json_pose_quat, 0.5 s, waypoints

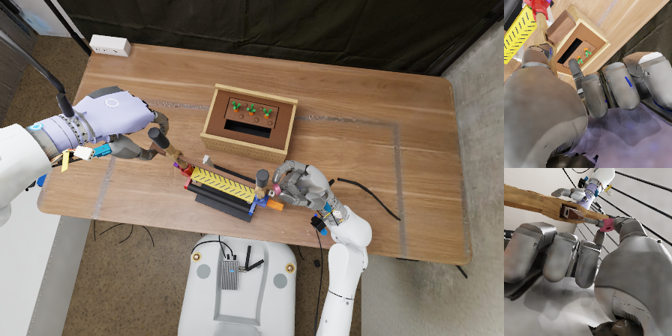R 441 -93 368, -40 77 49, -87 -49 5, 17, tips -60 -147 228, -58 -174 229, -30 -142 132, -10 -145 128, 10 -152 121. L 516 172 368, -1 0 -100, 97 -25 -1, 29, tips -56 153 215, -54 192 217, -24 158 120, -4 160 116, 15 166 107. Camera 337 -46 882, 26 2 -96, 8 -100 0
{"right": {"position": [0.441, -0.093, 0.368], "rotation": [0.425, -0.422, 0.275, 0.752], "gripper": 0.017, "thumb": [-0.060, -0.147, 0.228], "index": [-0.058, -0.174, 0.229], "middle": [-0.030, -0.142, 0.132], "ring": [-0.010, -0.145, 0.128], "little": [0.010, -0.152, 0.121]}, "left": {"position": [0.516, 0.172, 0.368], "rotation": [0.002, -0.792, -0.611, 0.003], "gripper": 0.029, "thumb": [-0.056, 0.153, 0.215], "index": [-0.054, 0.192, 0.217], "middle": [-0.024, 0.158, 0.120], "ring": [-0.004, 0.160, 0.116], "little": [0.015, 0.166, 0.107]}}

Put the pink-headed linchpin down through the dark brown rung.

{"right": {"position": [0.438, -0.089, 0.368], "rotation": [0.438, -0.431, 0.275, 0.739], "gripper": 0.000, "ring": [-0.009, -0.145, 0.128]}, "left": {"position": [0.516, 0.171, 0.368], "gripper": 0.030, "thumb": [-0.056, 0.154, 0.215], "index": [-0.054, 0.191, 0.217]}}
